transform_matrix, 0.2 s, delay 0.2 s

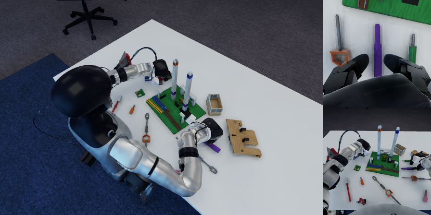R 305 -214 39, 0 23 -97, 100 -1 0, 25, tips -13 67 129, -13 100 126, -49 43 59. L 427 129 40, 17 19 -97, 74 -67 0, 32, tips 8 61 127, 9 102 134, 46 40 57. Camera -106 -358 794, 43 39 -81, 67 -74 0
right matrix: 0.010 1.000 -0.002 0.305 0.974 -0.009 0.228 -0.214 0.228 -0.004 -0.974 0.039; gripper: 0.025; thumb: -0.013 0.067 0.129; index: -0.013 0.100 0.126; middle: -0.049 0.043 0.059
left matrix: 0.647 0.743 0.172 0.427 0.718 -0.670 0.189 0.129 0.256 0.002 -0.967 0.040; gripper: 0.032; thumb: 0.008 0.061 0.127; index: 0.009 0.102 0.134; middle: 0.046 0.040 0.057

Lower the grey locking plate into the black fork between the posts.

right matrix: 0.010 1.000 -0.002 0.305 0.974 -0.010 0.228 -0.215 0.228 -0.004 -0.974 0.039; gripper: 0.031; thumb: -0.013 0.068 0.129
left matrix: 0.641 0.748 0.173 0.429 0.722 -0.664 0.196 0.131 0.261 0.000 -0.965 0.029; gripper: 0.038; thumb: 0.008 0.062 0.127; index: 0.009 0.101 0.134
